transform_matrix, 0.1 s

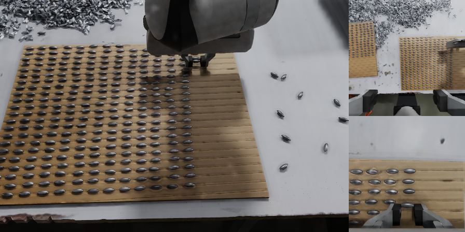R 455 -88 23, -1 0 -100, 4 -100 0, 18. L 329 234 317, 1 0 -100, -1 -100 0, 78. Camera -4 -14 499, 56 -4 -83, -3 -100 3
right matrix: 0.999 0.044 -0.010 0.455 0.044 -0.999 0.001 -0.088 -0.010 -0.002 -1.000 0.023; gripper: 0.018
left matrix: 1.000 -0.007 0.007 0.329 -0.007 -1.000 0.000 0.234 0.007 0.000 -1.000 0.317; gripper: 0.078

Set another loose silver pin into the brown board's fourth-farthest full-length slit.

right matrix: 0.999 0.044 -0.003 0.456 0.044 -0.999 0.002 -0.089 -0.003 -0.002 -1.000 0.019; gripper: 0.015
